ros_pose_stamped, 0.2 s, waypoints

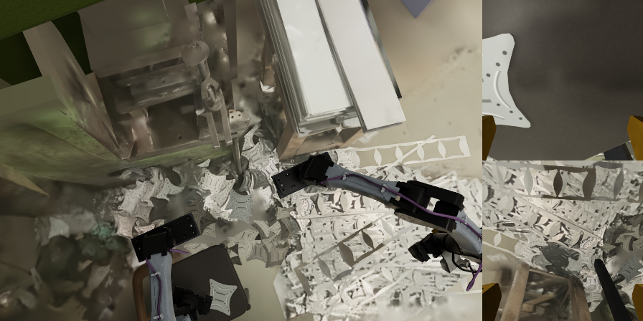R -368 -535 644, 3 5 -100, -16 99 5, 92. L -234 291 437, 6 -4 -100, 64 77 1, 93. Camera -72 17 1759, 19 -8 -98, -41 -91 0
right_pose: {position: {x: -0.3684, y: -0.5348, z: 0.6438}, orientation: {x: -0.082, y: 0.996, z: 0.025, w: 0.018}}
right_gripper: {position: 0.0917}
left_pose: {position: {x: -0.2341, y: 0.2905, z: 0.4369}, orientation: {x: 0.338, y: 0.941, z: -0.007, w: 0.036}}
left_gripper: {position: 0.0930}

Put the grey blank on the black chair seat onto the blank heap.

right_pose: {position: {x: -0.3297, y: -0.5346, z: 0.6880}, orientation: {x: -0.175, y: 0.983, z: 0.043, w: 0.016}}
right_gripper: {position: 0.0930}
left_pose: {position: {x: -0.2343, y: 0.2907, z: 0.4370}, orientation: {x: 0.338, y: 0.941, z: -0.007, w: 0.036}}
